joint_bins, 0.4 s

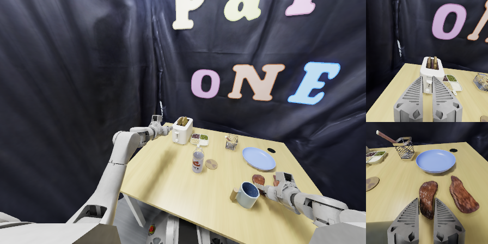R joints -115 -24 31 -134 58 -54 -22, 227 -435 28, 64 -12 -76, -27 -96 -7, 51. L joints 61 11 3 -118 -23 61 -1, 552 124 228, 86 -31 -41, -28 -95 13, 30. Base. Camera -119 25 660, 87 0 -50, 0 -100 0

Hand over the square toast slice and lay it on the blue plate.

128 128 128 128 128 128 128 135 102 133 141 164 133 115 119 67 128 128 128
